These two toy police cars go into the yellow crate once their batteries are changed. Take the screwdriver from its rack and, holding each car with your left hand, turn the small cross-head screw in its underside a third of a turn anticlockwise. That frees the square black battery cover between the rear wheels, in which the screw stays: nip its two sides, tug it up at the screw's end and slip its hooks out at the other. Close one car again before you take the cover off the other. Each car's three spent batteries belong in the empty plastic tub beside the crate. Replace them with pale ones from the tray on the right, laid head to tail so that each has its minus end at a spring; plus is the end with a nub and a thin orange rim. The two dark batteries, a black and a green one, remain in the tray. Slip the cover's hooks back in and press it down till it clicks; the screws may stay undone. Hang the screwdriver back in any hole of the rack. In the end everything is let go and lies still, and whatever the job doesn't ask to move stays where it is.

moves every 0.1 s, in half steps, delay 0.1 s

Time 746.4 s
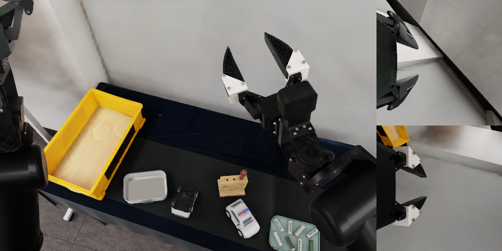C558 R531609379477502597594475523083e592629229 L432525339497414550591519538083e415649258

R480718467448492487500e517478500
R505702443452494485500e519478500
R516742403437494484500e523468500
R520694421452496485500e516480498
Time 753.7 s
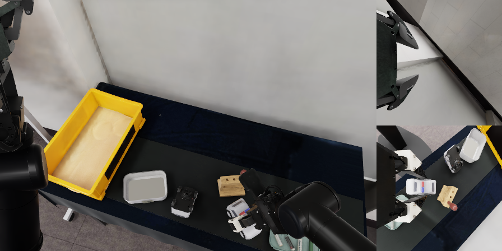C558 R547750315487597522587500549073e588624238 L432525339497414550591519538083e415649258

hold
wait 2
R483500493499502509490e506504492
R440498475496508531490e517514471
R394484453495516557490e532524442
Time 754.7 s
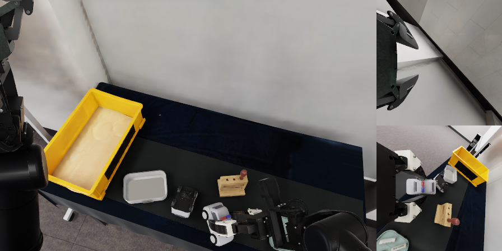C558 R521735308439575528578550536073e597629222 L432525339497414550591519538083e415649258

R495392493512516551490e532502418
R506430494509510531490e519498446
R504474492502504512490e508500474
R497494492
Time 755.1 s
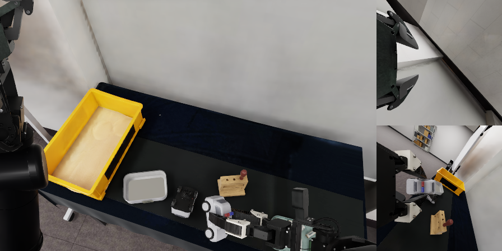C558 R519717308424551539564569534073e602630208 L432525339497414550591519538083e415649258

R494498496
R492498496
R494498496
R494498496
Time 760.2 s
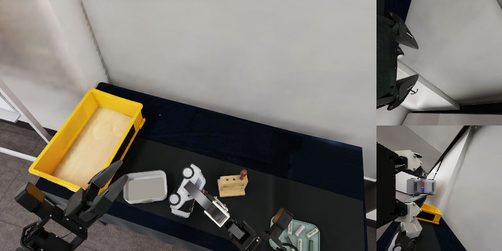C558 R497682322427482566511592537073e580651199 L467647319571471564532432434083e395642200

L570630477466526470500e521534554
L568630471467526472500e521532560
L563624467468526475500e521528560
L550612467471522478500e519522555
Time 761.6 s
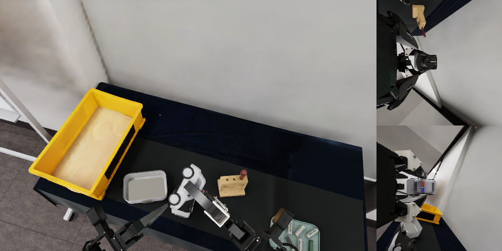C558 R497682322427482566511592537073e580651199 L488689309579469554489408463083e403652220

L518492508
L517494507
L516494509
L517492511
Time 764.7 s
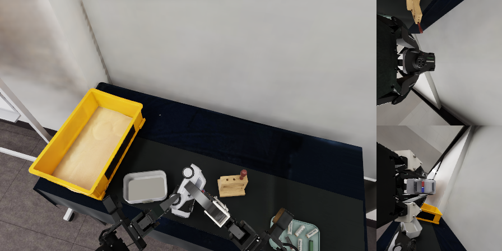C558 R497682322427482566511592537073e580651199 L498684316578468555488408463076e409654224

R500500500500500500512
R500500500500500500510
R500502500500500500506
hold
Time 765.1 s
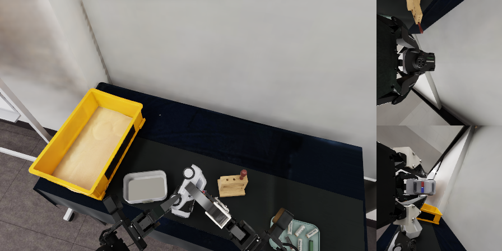C558 R497682322427482566511592537082e580651199 L499685316578469554489408463076e409654224

hold
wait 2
R510504492
R516504486
R521508482
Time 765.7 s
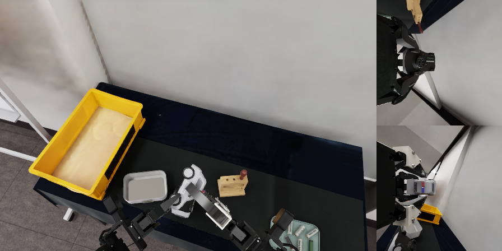C558 R498683321427482566511592537083e580650199 L499684316578468554488408463076e409654224

R520504484
R521502486
R519502489
R514502493
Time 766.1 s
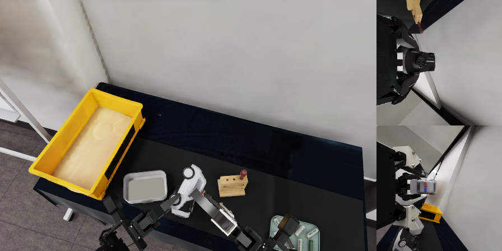C558 R501684318427482566511592537083e582650196 L499684316578468554488408463076e409654224

R514500493
R514500493
R514500493
R513500493
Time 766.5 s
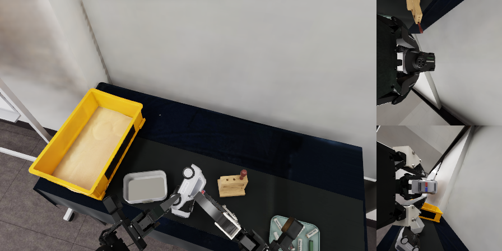C558 R503684316427482566511592537083e583649195 L499684316578468554488408463076e409654224

R513500493
R511500496
R511500496
R511500496
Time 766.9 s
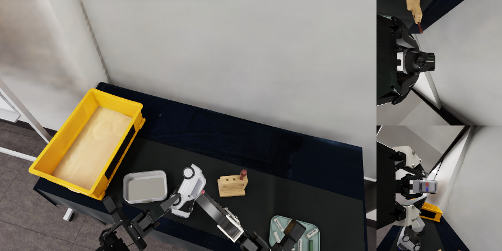C558 R505685315427482566511592537083e584649194 L499684316578468554488408463076e409654224

R511500496
R511500496
R511498496
R511498496
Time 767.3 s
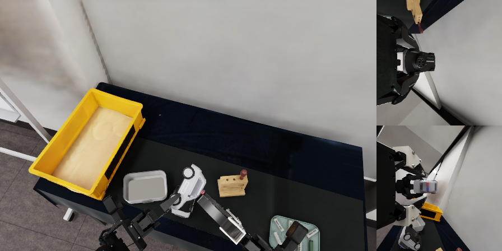C558 R506685313427482566511592537083e585648193 L499684316578468554488408463076e409654224

R511500494
R511500494
R509500497
R506498500
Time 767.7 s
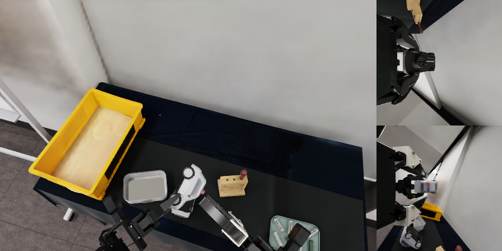C558 R507685312427482566511592537083e585648192 L499684316578468554488408463076e409654224

R505496502
R505498502
R505498502
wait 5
R508502499508504487500
R517504500518508472500
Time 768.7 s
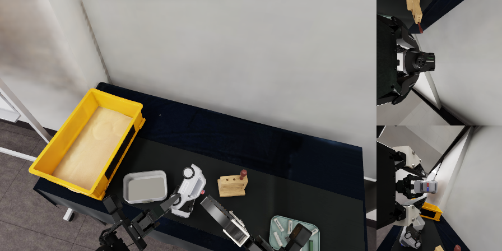C558 R508685312427483567513592538083e586647191 L499684316578468554488408463076e409654224

R521504499520510465500
R519506500517510464500
R519506500517508464500
R520506501518508466500
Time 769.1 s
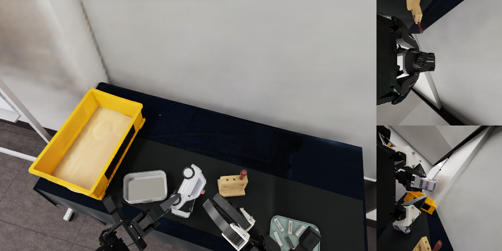C558 R512687313429492570537580547083e589645187 L499684316578468554488408463076e409654224

R521508505515506465500
R519510506514506463500
R520506510514504463500
R518508508513504464500
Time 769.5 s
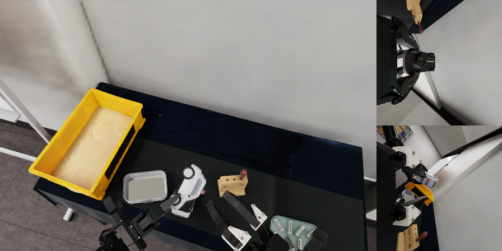C558 R517689314431502573558561553083e592642185 L499684316578468554488408463076e409654224

R519510510512502462500
R517508511514502461500
R519508512512500462500
R517508511510500462500
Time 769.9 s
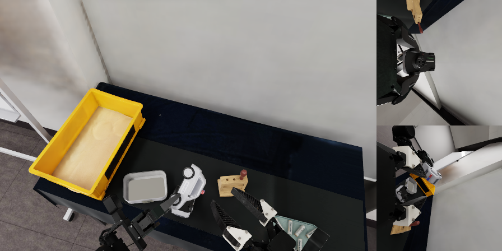C558 R521692317435514575573538556083e596639184 L499684316578468554488408463076e409654224

R518510515509498461500
R516510515509498461500
R519510517509498461500
R516510515507496461500
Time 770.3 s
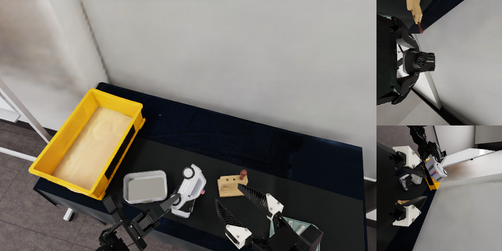C558 R526695319441527576580512558083e600634186 L499684316578468554488408463076e409654224

R517510517505494460500
R517508519505494460500
R510498516505496477500
R507502514505494477500
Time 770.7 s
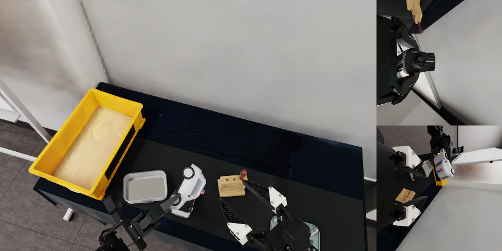C558 R529697322447539575579489561083e604631189 L499684316578468554488408463076e409654224

R514514514502492465500
R509504514502496476500
R508496516503494478500
R514512514501492468500
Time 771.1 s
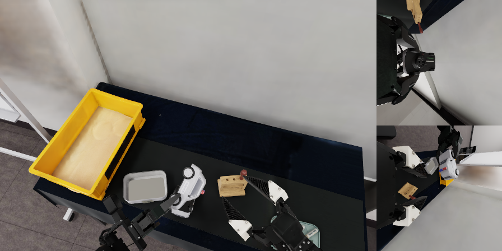C558 R532699325452547574573475563083e605629192 L499684316578468554488408463076e409654224

R507504514502494476500
R502498518503492478500
R508510516499488468500
R505504515501492478500
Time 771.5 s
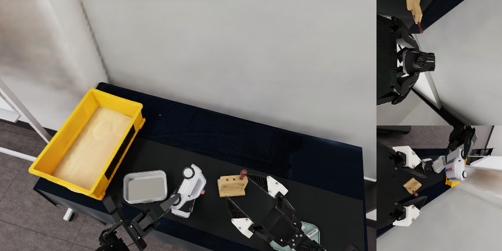C558 R535703327459556571563461567083e606628196 L499684316578468554488408463076e409654224

R503496520503492478500
R510512517499488468500
R501502515499490479500
R502498518501490478500
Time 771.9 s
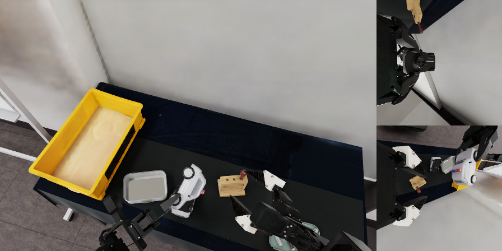C558 R537705329465564569551451571083e605627202 L499684316578468554488408463076e409654224

R511510519499486468500
R502506516499490479500
R503502520499488479500
R513512519497484469500
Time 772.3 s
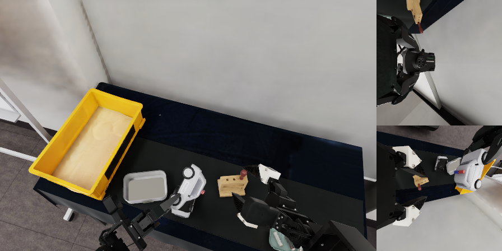C558 R539706332471570565536445575083e604626209 L499684316578468554488408463076e409654224

R509506518498490477500
R506504521499488479500
R514512521496484472500
R510508517496488478500
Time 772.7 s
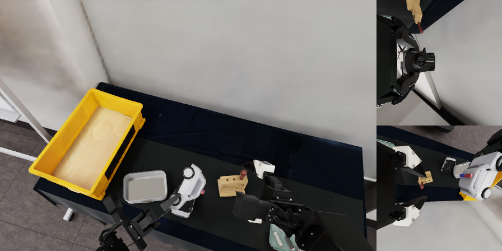C558 R542709335478576561519442579083e603625216 L499684316578468554488408463076e409654224

R506502521496486478500
R512510521496482472500
R507504519499486479500
R507506519497484480500
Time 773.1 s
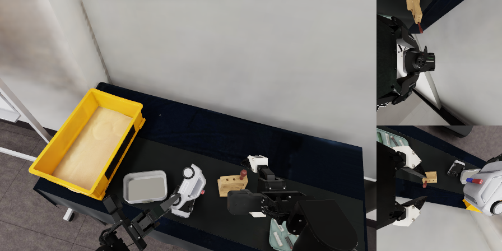C558 R544711338485581557501443582083e601622224 L499684316578468554488408463076e409654224

R512512521494480472500
R509506520497486480500
R505502520496484482500
R510510517494480477500
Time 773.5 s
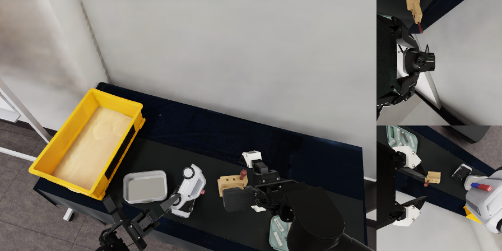C558 R545713340490585552484447583083e599619231 L499684316578468554488408463076e409654224

R509506520497484480500
R507504519496484482500
R508508516493482481500
R509506520495482480500
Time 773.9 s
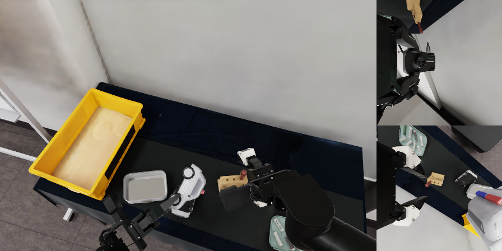C558 R547716342496588548467454582083e596616237 L499684316578468554488408463076e409654224

R508500516500490487500
R507502513499490490500
R506506511495486487500
R507506513495486485500
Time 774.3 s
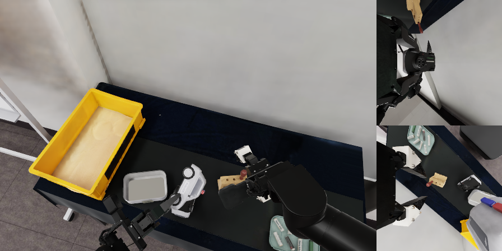C558 R548717344499589545455460580083e593613241 L499684316578468554488408463076e409654224

R505502515497488486500
R504502511499492492500
R503502509497492492500
R505504509497488491500
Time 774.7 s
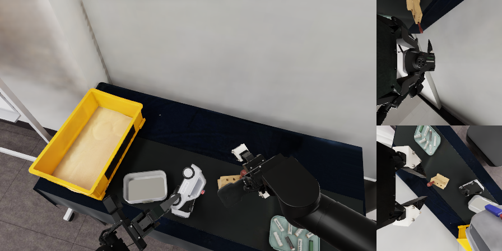C558 R549718346503590542447465577083e590611245 L499684316578468554488408463076e409654224

R504502511498488488500
R506502511498488488500
R501504510497488491500
R503502509497492492500
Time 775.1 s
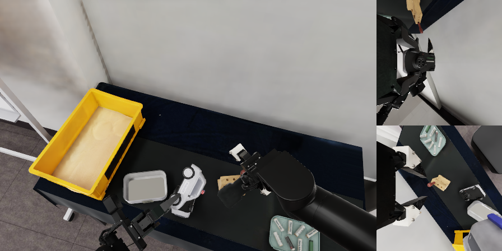C558 R549719347505591540439471573083e588610248 L499684316578468554488408463076e409654224

R506500511497490491500
R503502509497488491500
R507502513496486489500
R507504513496486489500
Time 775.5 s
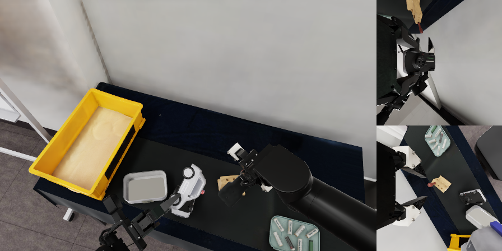C558 R549720348507592538432477569083e585609250 L499684316578468554488408463076e409654224

R505502513496488489500
R503500509500494494500
R502496506
hold
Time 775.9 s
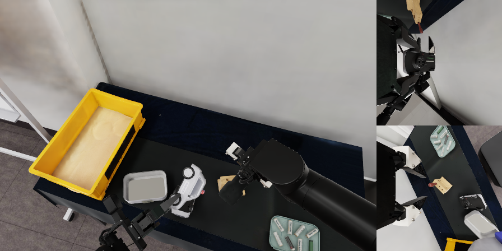C558 R550721349510593537427482565083e581608253 L499684316578468554488408463076e409654224

hold
hold
hold
hold
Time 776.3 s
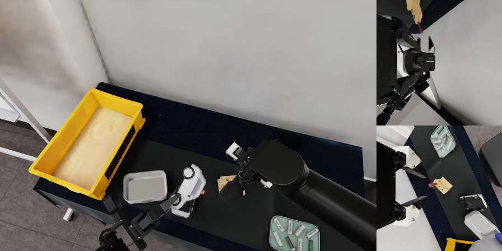C558 R550721350510592537426482565083e581608253 L499684316578468554488408463076e409654224

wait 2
R496502506499496498500e494502502
R490506520502484495500e485510505
R482516532506472492500e474522505
R480532528504464488500e466532506
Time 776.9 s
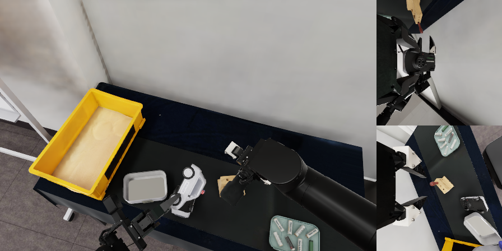C558 R550721353510591540420483558083e579609254 L499684316578468554488408463076e409654224

R486550509499462485500e459538504
R495566487493464486500e456538503
R508572468486470486500e458536502
R513566459485478486500e462530501
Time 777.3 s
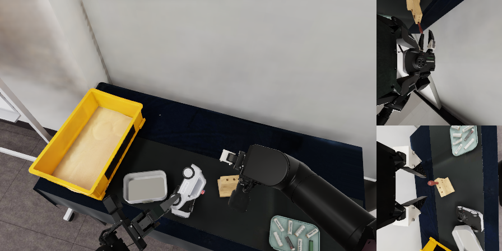C558 R549730355509590542406494534083e573615254 L499684316578468554488408463076e409654224

R507546466489488493500e475520501
R500522481493496498500e489510500
R500506494
hold
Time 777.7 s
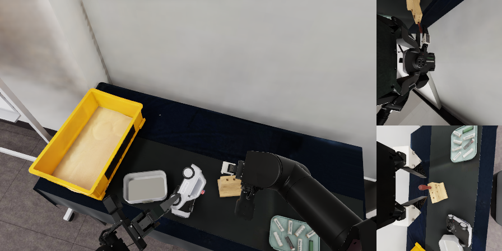C558 R551737350511592537404501526083e568618255 L499684316578468554488408463076e409654224

R497502497
R499504496
hold
hold
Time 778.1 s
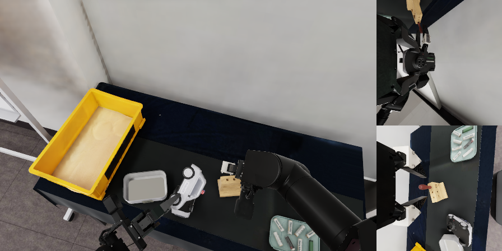C558 R550737350511592537404500526083e568618255 L499684316578468554488408463076e409654224

hold
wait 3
R500500500500500500460
R500500500500500500460
R500500500500500500460
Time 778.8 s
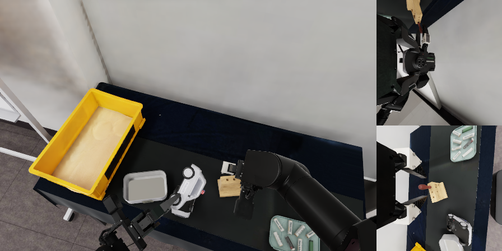C558 R550737350510593536404500527071e568618255 L499684316578468554488408463076e409654224

R500500500500500500460
R500500500500500500460
R500500500500500500461
R500500500500500500473
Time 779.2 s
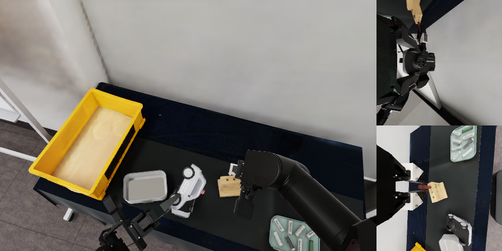C558 R550737350510593536404500527024e568618255 L499684316578468554488408463076e409654224

R500500500500500500481
R500500500500500500481
R500500500500500500480
R501488502
R501476504
R501474508
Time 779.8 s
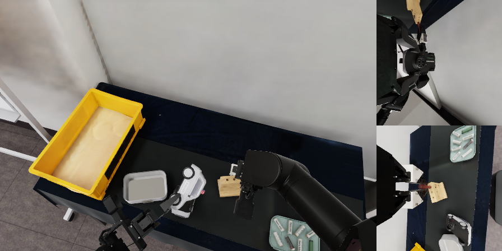C558 R550737349511593536404501527021e568618255 L499684316578468554488408463076e409654224

R501470508
R501468504
R499474504
R502472506
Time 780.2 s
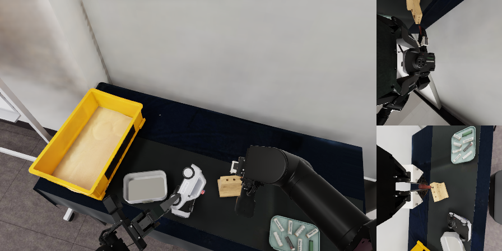C558 R550732350511593536404501527021e571616255 L499684316578468554488408463076e409654224

R501470502
R499472504
R499472504
R501470502
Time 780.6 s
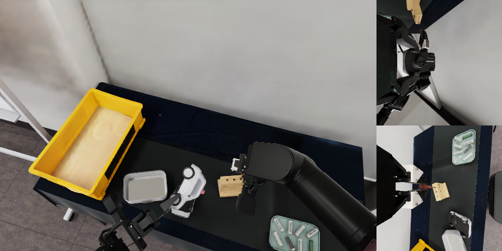C558 R550727350511593536404501527021e573614254 L499684316578468554488408463076e409654224

R502472506
R502472506
R499470504
R499474504
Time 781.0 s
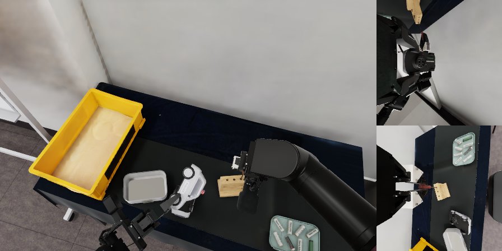C558 R550723350511593536404501527021e576613254 L499684316578468554488408463076e409654224

R499470504
R501468502
R501472504
R502472506
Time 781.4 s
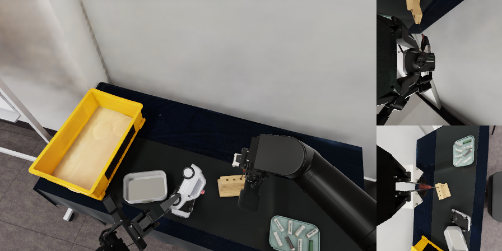C558 R550718350511593536404501527021e578611254 L499684316578468554488408463076e409654224

R501470502
R499472504
R499484504
R501494504
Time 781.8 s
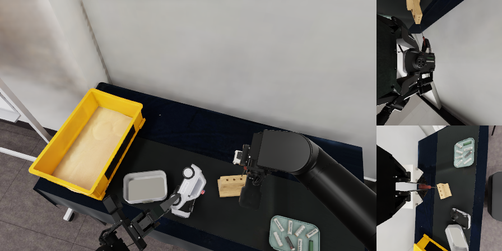C558 R550714350510593536404501527021e579609254 L499684316578468554488408463076e409654224

R503496501
R503496501
R501496502
R501496502
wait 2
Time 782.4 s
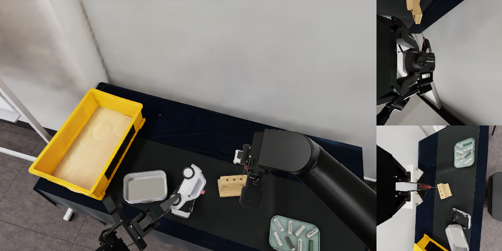C558 R550713350510593536404501527021e579609254 L499684316578468554488408463076e409654224

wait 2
L508500497503504503490e498500507
L524506496512512515490e494498525
L540514494526522531490e488494549
L545524495537530544490e484490567
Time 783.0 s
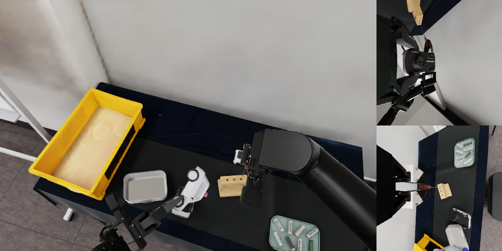C558 R550713350510593536404500527021e579609254 L502686315583472547493410458076e408654228

L537536497543534550490e481484577
L523548505547534553490e480478581
L505554513547530553490e481474577
L488552521543524548490e481472566
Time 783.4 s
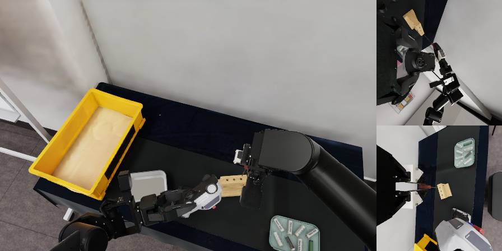C558 R550713350510593536404500527021e579609254 L508694314598495520511428431076e404651242

L480542522535518538490e486476550
L485526518521512524490e492484531
L494510508507504508490e498494513
hold
